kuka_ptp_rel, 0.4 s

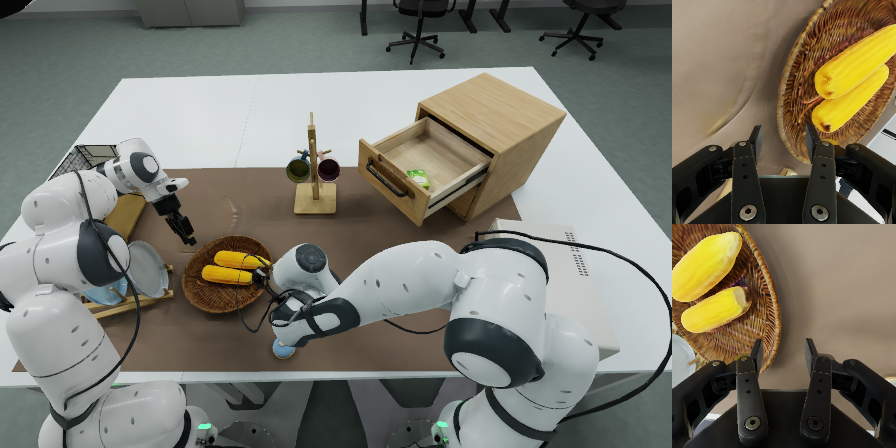R joints 36 13 22 -132 14 173 78, 336 165 79, 19 48 -86, -50 -71 -50, 46. L joints 10 26 -1 -94 -12 89 52, 529 439 81, -44 -32 -84, -48 -70 52, 46. Camera -103 -59 961, 62 1 -79, -1 -100 -2

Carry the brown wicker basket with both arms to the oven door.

R: PTP_REL {A1 0.01, A2 -0.06, A3 0.02, A4 -0.05, A5 -0.07, A6 0.01, A7 0.10}
R: GRIP(46.1)
L: PTP_REL {A1 0.14, A2 0.14, A3 -0.07, A4 0.23, A5 -0.10, A6 -0.28, A7 0.07}
